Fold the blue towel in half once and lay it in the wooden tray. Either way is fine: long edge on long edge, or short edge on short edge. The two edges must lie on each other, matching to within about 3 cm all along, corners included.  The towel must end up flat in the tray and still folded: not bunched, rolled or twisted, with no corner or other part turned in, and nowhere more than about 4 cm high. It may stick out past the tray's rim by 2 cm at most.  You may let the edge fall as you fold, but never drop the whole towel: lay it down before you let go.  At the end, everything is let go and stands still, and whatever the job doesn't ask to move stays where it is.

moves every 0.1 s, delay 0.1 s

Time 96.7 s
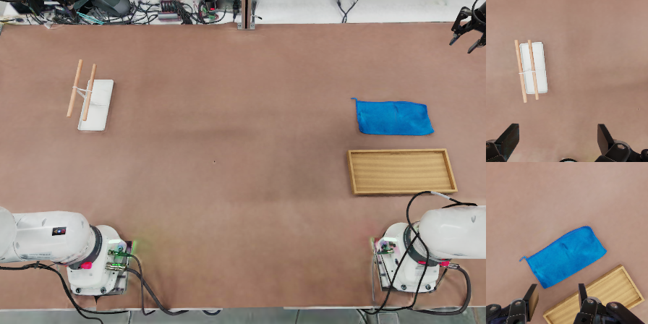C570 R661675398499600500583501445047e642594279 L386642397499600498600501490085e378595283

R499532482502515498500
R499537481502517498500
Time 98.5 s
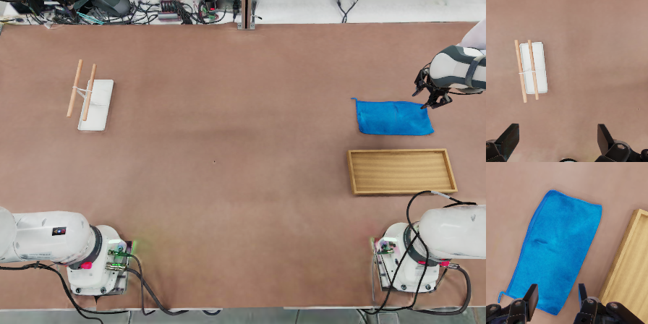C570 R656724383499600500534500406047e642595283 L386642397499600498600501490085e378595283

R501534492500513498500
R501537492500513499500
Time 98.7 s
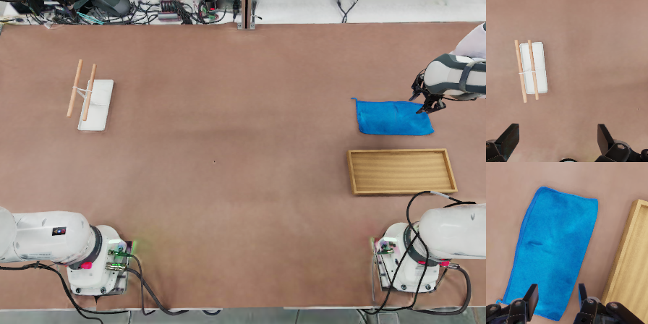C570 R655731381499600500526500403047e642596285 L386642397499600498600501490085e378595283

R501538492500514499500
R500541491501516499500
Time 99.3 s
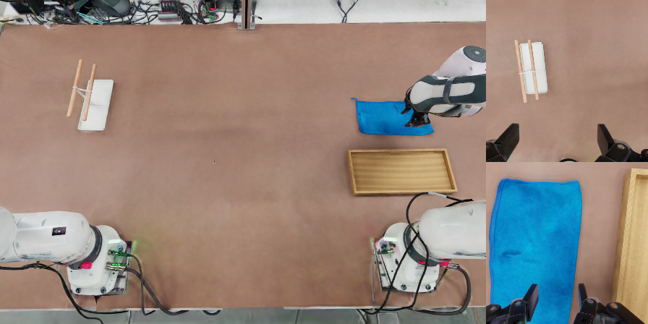C570 R655746377499600499507499400047e643598295 L386642397499600498600501490085e378595283

R499520496501508499500
R499517496501507500500
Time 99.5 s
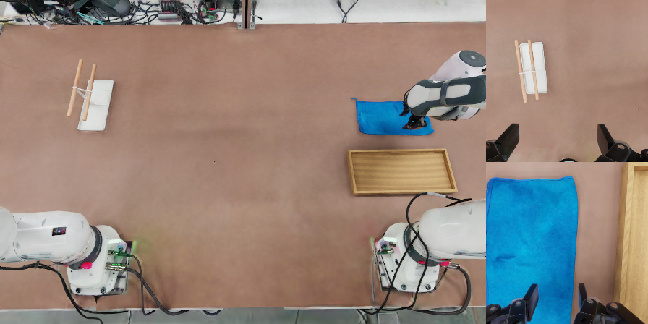C570 R655749377500600499503499400047e643599297 L386642397499600498600501490085e378595283

R499514497501506500500
R498512498501505500500
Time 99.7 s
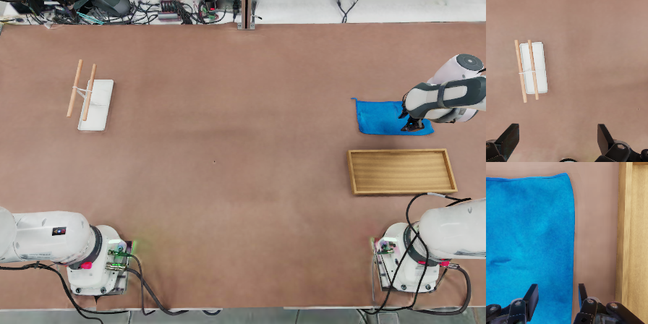C570 R655751376500600499501499400047e643600298 L386642397499600498600501490085e378595283

R498511498501505500500
R498510498501505500500
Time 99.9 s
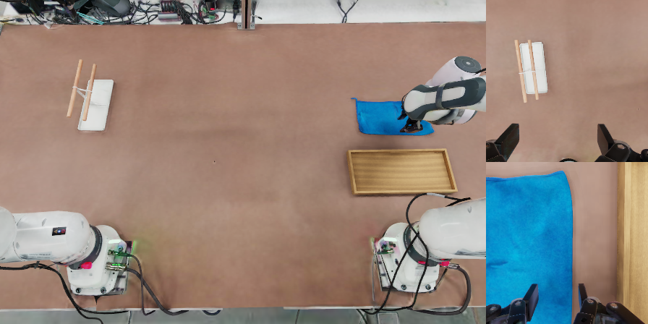C570 R655753376500600499499499400047e643600300 L386642397499600498600501490085e378595283

R497510497501505500500
R497508498501504500500
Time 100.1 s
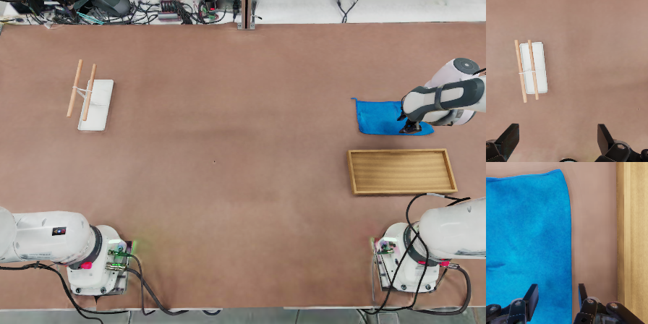C570 R655754375500600499497499400047e643601301 L386642397499600498600501490085e378595283

R497506499501503500500
R497503500
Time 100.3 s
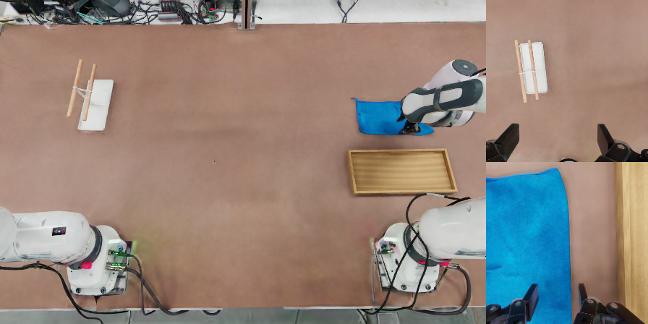C570 R655755375500600499496499400047e643601301 L386642397499600498600501490085e378595283

R497501500
R497501500
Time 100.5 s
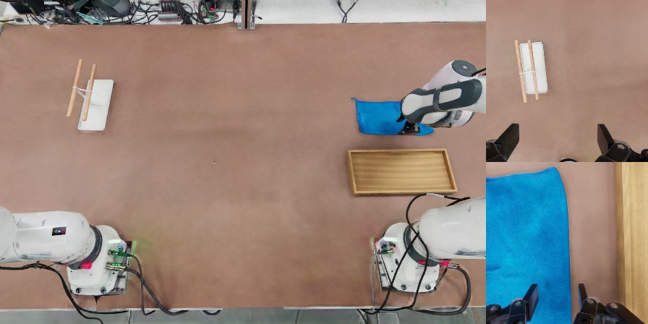C570 R655756375500600499496499400047e643601301 L386642397499600498600501490085e378595283

R497501500
R497501500
R497501500
R497501500
R497501500
R498500499
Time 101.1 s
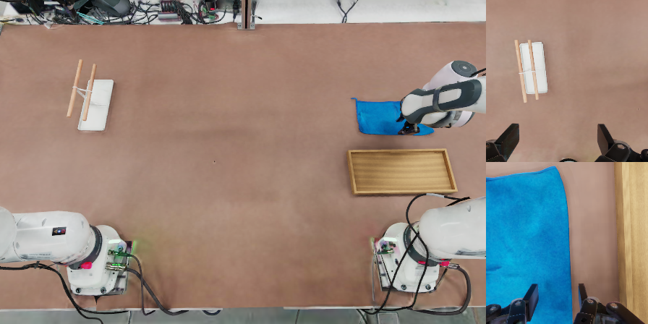C570 R654756375500600500495500400047e643601301 L386642397499600498600501490085e378595283

hold
hold
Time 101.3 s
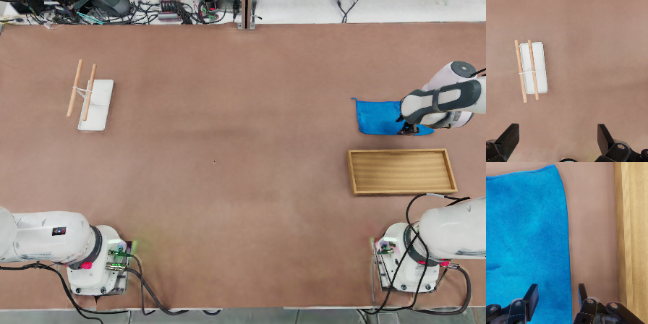C570 R654756375500600500495500400047e643601301 L386642397499600498600501490085e378595283

hold
R500502499
R499505499
R499507498
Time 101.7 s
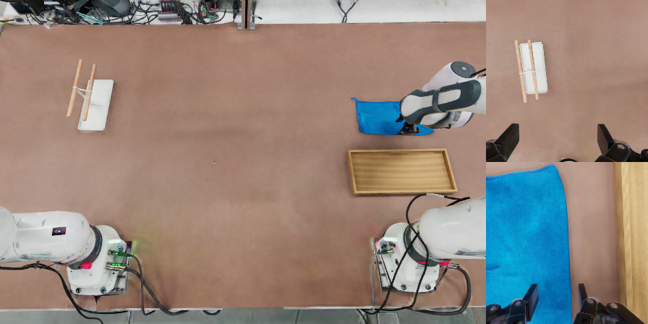C570 R654756375500600500495500400047e643601302 L386642397499600498600501490085e378595283

R499509498
R499510498
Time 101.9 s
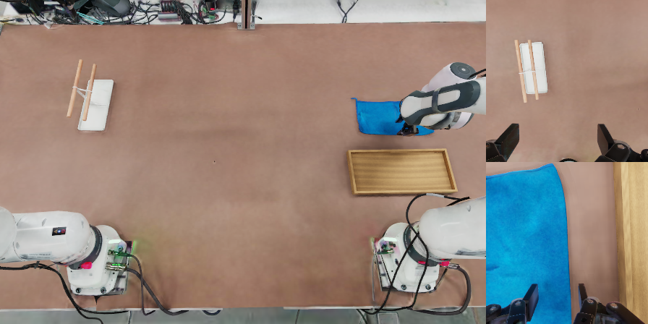C570 R654757374500600500495500400047e643602302 L386642397499600498600501490085e378595283

R499510499
R499510499500501500500
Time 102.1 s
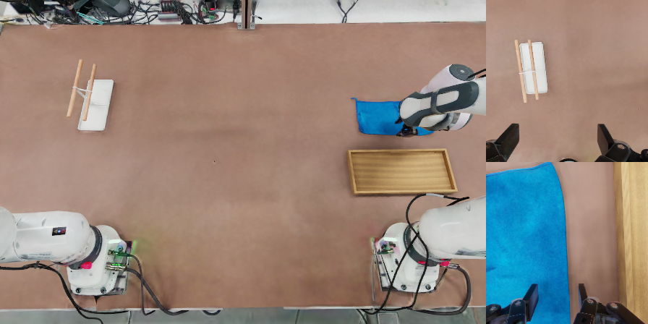C570 R654758374500600500495500400047e643602303 L386642397499600498600501490085e378595283

R499510499
R499509499
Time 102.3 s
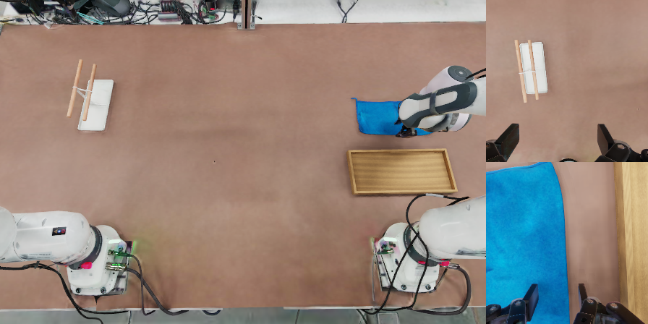C570 R654760374500600500494500400047e643603304 L386642397499600498600501490085e378595283

R499510499
R499510499
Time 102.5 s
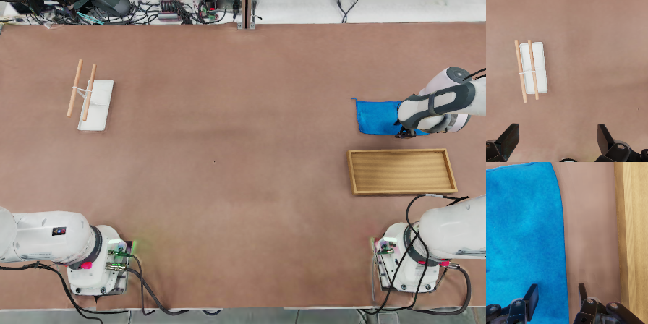C570 R654761374500600500494500400047e643603305 L386642397499600498600501490085e378595283

R499509500
R499510500
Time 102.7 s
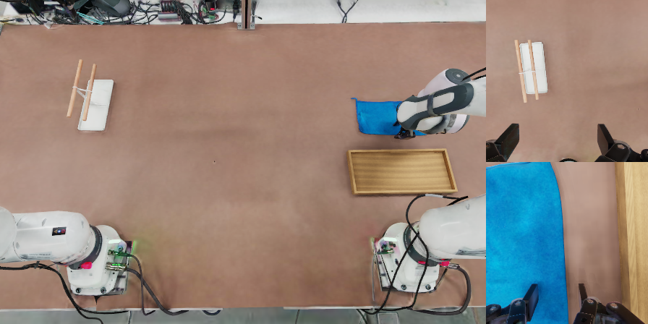C570 R654762373500600500494500400047e643604306 L386642397499600498600501490084e378595283

R499510501
R499509501
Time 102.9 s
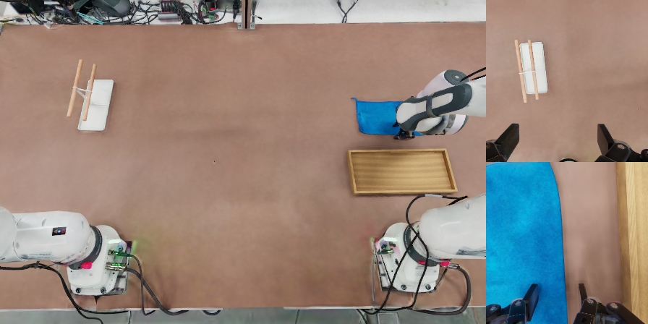C570 R654763373500600500494500400047e644604307 L386642397499600498600501490084e378595283

R499510502
R499510502
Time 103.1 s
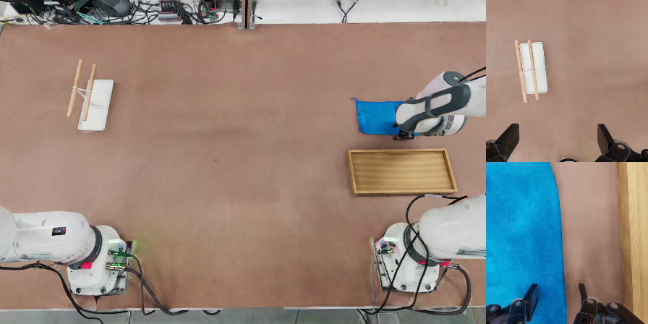C570 R654764373500600500494500400047e644605308 L386642397499600498600501490084e378595283

R500500500
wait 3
R500500500500500500460
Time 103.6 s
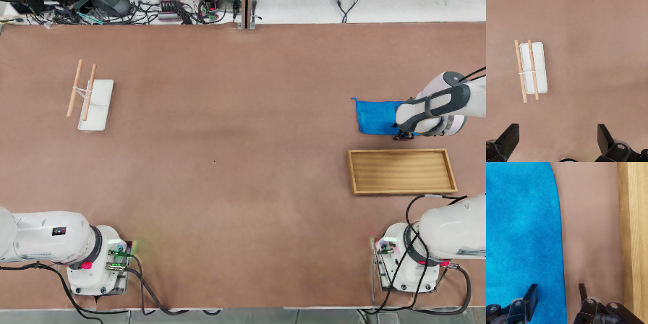C570 R654764373500600500494500400047e644605308 L386642397499600498600501490084e378595283

R500500500500500500460
R500500499500500500460
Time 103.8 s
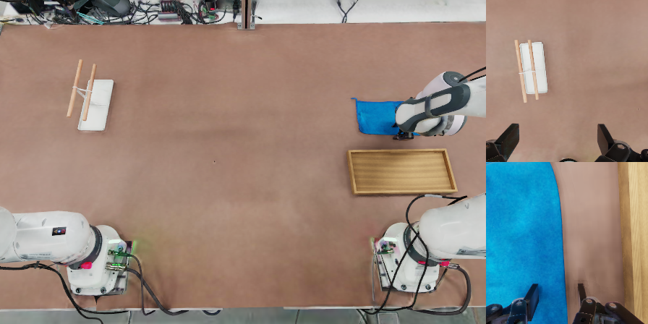C570 R654764375501600503494503400030e644604308 L386642397499600498600501490084e378595283

R500502493498500500469
R500503497498500500479
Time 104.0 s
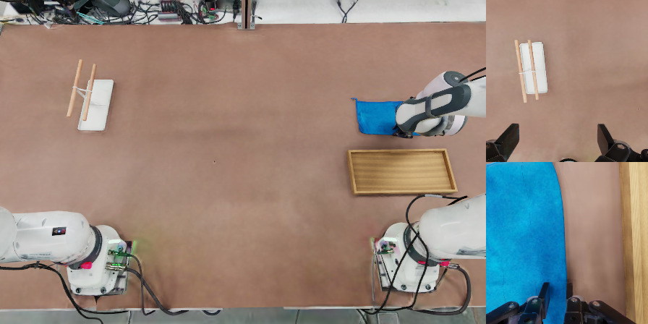C570 R654763373500600501494501400009e644604307 L386642397499600498600501490084e378595283

R501504501499500500490
R501504501499500500491
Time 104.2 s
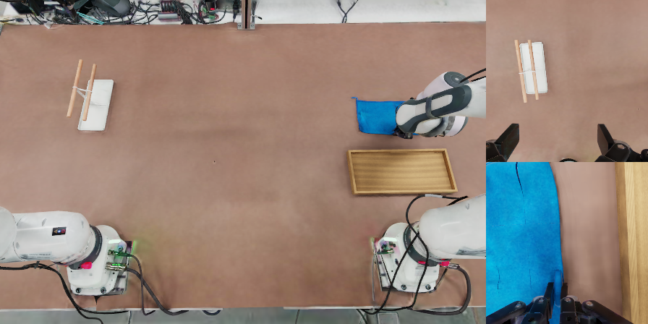C570 R654763373500600501494501400009e643604307 L386642397499600498600501490084e378595283

R501504501499500500491
R501504501
R501504501
R501504501
R501504501
R500490498495500501491
R500476494492500501491
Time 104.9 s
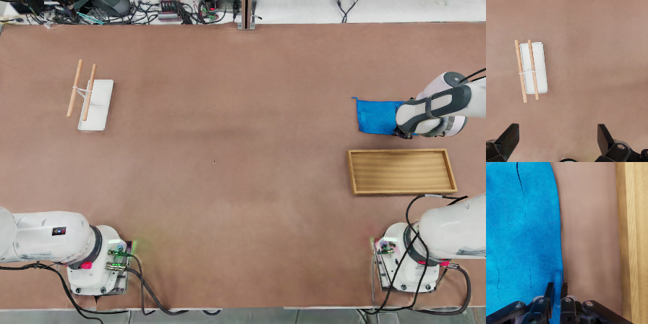C570 R654763373500600501494501400009e643604307 L386642397499600498600501490084e378595283

R497457481486499501491
R494440469483498501491
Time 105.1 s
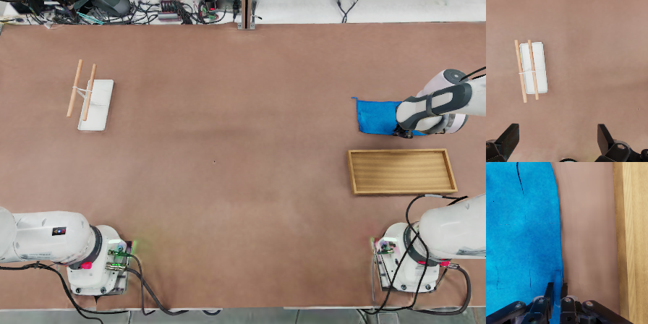C570 R653762371500600493494493400009e643603306 L386642397499600498600501490084e378595283

R493437461484497501491
R494440457487497500491
